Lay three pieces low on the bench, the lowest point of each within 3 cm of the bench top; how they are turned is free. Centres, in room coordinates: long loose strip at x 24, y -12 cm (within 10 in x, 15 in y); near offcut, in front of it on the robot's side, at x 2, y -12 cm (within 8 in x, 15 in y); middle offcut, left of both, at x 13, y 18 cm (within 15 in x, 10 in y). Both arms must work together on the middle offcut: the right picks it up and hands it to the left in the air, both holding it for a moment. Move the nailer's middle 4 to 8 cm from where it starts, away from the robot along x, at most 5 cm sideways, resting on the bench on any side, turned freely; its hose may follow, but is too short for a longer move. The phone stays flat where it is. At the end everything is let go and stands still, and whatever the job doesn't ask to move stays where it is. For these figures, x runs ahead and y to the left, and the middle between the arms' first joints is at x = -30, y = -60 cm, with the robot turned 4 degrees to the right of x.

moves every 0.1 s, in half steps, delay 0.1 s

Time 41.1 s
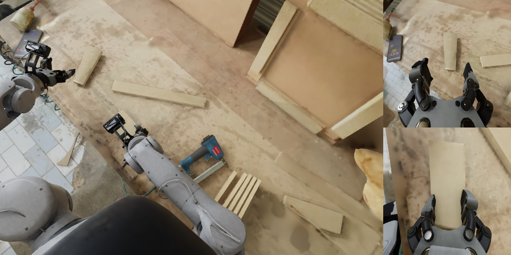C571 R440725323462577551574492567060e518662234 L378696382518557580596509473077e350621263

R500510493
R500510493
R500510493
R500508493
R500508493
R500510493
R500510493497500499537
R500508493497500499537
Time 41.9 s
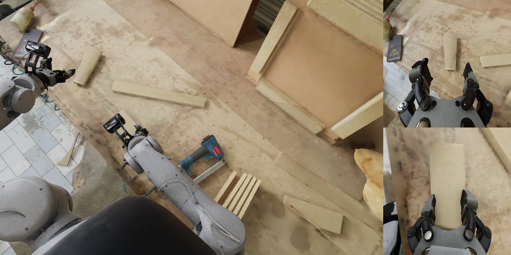C571 R440725323462577551574493566062e518662234 L378696382518557580596509473077e350621263

R500506496498500501531
R501504497498500501512
hold
hold
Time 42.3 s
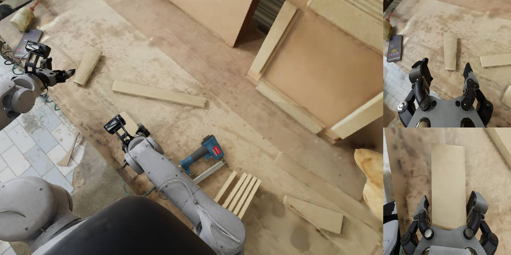C571 R441726322462578550574493566096e518662234 L378696382518557580596509473077e350621263

hold
hold
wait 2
R503482498
R505466497
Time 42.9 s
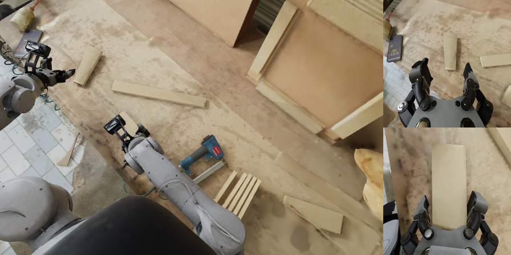C571 R441726322462578549574494567096e518662234 L378696382518557580596509472077e350621263

R510434497
R514416492
R522402487e546482499
R529398483e548484495
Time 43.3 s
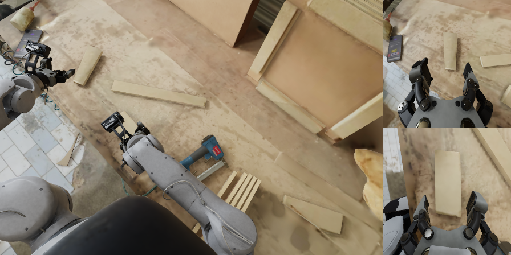C571 R443714320462579549574494567096e524658235 L378696382518557580596509472077e350621263

R529412483
R526428485
R519454489
R513468495
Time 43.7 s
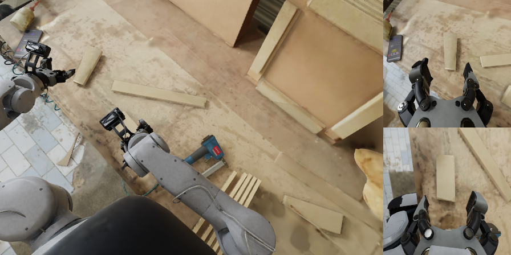C571 R448698316462578549574494567096e532655234 L378696382518557580596509472077e350621263

R505484497
R503492501
hold
hold
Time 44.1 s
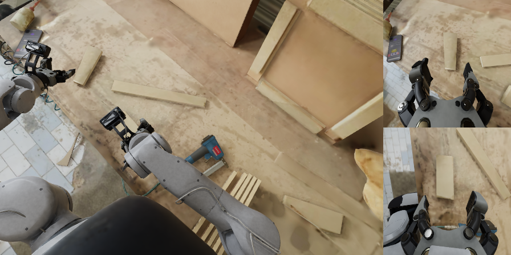C571 R449696315462578549574494567096e534654234 L378696382518557580596509472077e350621263

hold
hold
hold
hold
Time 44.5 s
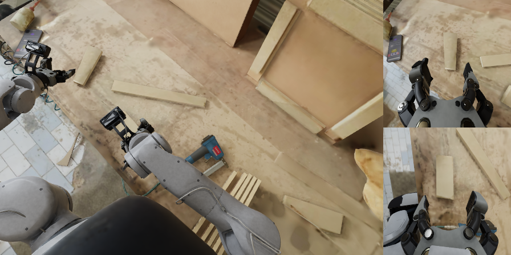C571 R450695315462578550574494567096e534654234 L378696382518557580596509472077e350621263

hold
hold
hold
hold
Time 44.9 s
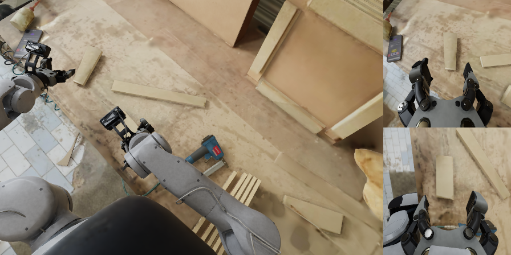C571 R450695315462578550574494567096e534654234 L378696382518557580596509472077e350621263

hold
hold
hold
hold
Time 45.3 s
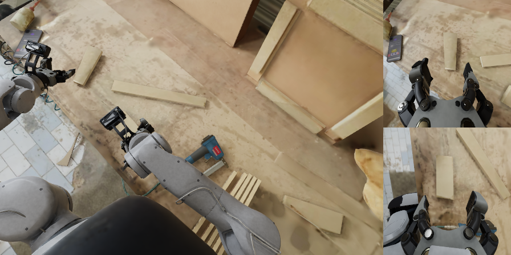C571 R450695315462578550574494567096e534654234 L378696382518557580596509472077e350621263

done
